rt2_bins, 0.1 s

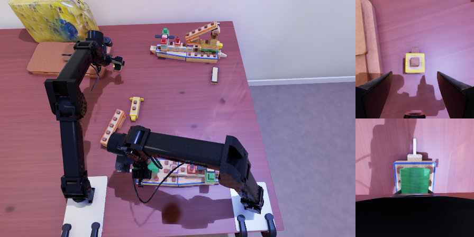R 97 81 96, 1 4 -100, 100 -2 0, 43. L 592 298 62, 49 -11 -87, -21 -98 0, 62. Camera -110 -43 851, 47 2 -88, 4 -100 0

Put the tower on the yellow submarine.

0 128 128 125 127 128 129 255 128 128 128 128 128 128 75
